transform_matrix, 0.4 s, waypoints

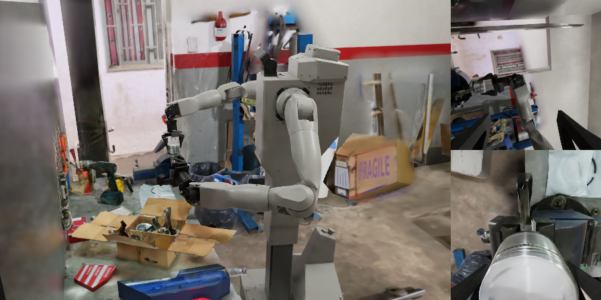R 563 -369 212, -5 16 -99, 98 21 -1, 77. L 559 187 323, 40 -87 28, -16 23 96, 65. Base. Head 0 42. Camera 508 1836 989, -10 -93 -34, -99 11 0
right matrix: -0.207 0.977 -0.048 0.563 0.964 0.213 0.157 -0.369 0.164 -0.014 -0.986 0.212; gripper: 0.077
left matrix: 0.902 -0.162 0.399 0.559 0.428 0.234 -0.873 0.187 0.048 0.959 0.280 0.323; gripper: 0.065
base: 0.000 0.000 0.000
head: 0.000 0.735

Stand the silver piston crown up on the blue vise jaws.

right matrix: -0.209 0.977 -0.048 0.563 0.964 0.214 0.157 -0.371 0.164 -0.013 -0.986 0.202; gripper: 0.036
left matrix: 0.903 -0.163 0.399 0.559 0.428 0.234 -0.873 0.187 0.049 0.959 0.281 0.323; gripper: 0.066
